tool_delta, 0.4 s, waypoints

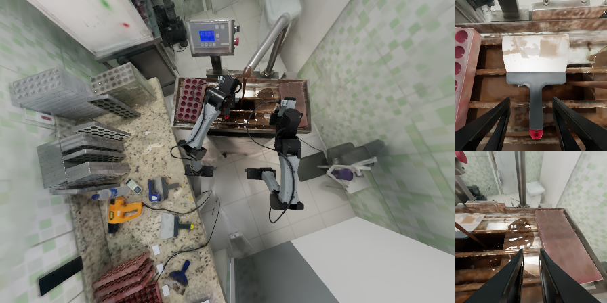R 242 608 285, 15 50 86, 99 -10 -11, 24. L -34 675 372, 1 87 49, 100 1 -5, 63. Camera 957, -3 99 12, 100 3 0

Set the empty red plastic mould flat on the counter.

R487514510483475476526 L549472523523510534501
